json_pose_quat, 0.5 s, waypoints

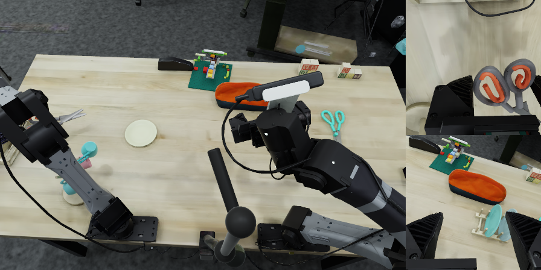R 238 -121 305, 90 14 -40, 23 -95 19, 92. L 288 567 106, 13 4 -99, 98 -14 12, 84. Camera -196 0 869, 53 3 -85, 6 -100 0
{"right": {"position": [0.238, -0.121, 0.305], "rotation": [0.015, 0.824, 0.150, 0.546], "gripper": 0.092}, "left": {"position": [0.288, 0.567, 0.106], "rotation": [0.027, 0.754, 0.653, 0.060], "gripper": 0.084}}

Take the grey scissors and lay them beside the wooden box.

{"right": {"position": [0.238, -0.121, 0.304], "rotation": [0.014, 0.824, 0.151, 0.546], "gripper": 0.093}, "left": {"position": [0.243, 0.590, 0.048], "rotation": [0.024, 0.712, 0.701, 0.024], "gripper": 0.043}}
